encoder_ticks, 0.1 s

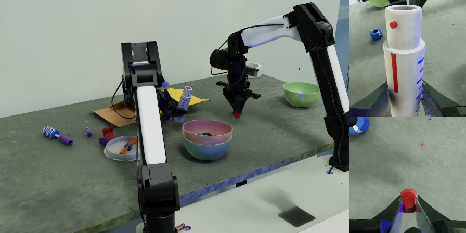R joints 18 111 86 -61 12 97, 376 -224 65, 8 -19 -98, -98 -18 -5, 13. L joints -22 136 106 -33 63 76, 430 -31 87, -15 -90 -40, -95 25 -20, 33. Camera -640 667 592, 78 -49 -38, -53 -85 0
2251,3316,3032,1352,2181,3150,13,1801,3595,3250,1671,2766,2909,33

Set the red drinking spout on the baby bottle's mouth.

2304,3249,3058,1343,2196,3023,0,1801,3595,3250,1671,2766,2909,0
